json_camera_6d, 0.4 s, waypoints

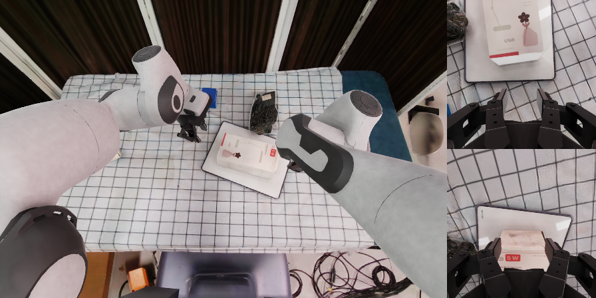R 222 23 777, -17 35 92, -25 89 -38, 59. L -78 -54 809, 28 48 83, -40 84 -35, 40. Camera 857, -1 -40 -92
{"right": {"position": [0.222, 0.023, 0.777], "rotation": [0.952, 0.301, 0.065, -0.255, 0.888, -0.382], "gripper": 0.059}, "left": {"position": [-0.078, -0.054, 0.809], "rotation": [0.872, 0.237, -0.428, -0.402, 0.845, -0.353], "gripper": 0.040}}

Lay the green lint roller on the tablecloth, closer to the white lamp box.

{"right": {"position": [0.234, 0.005, 0.725], "rotation": [0.966, 0.235, -0.106, -0.258, 0.884, -0.389], "gripper": 0.085}, "left": {"position": [-0.195, -0.070, 0.809], "rotation": [0.790, 0.445, -0.421, -0.588, 0.743, -0.319], "gripper": 0.070}}
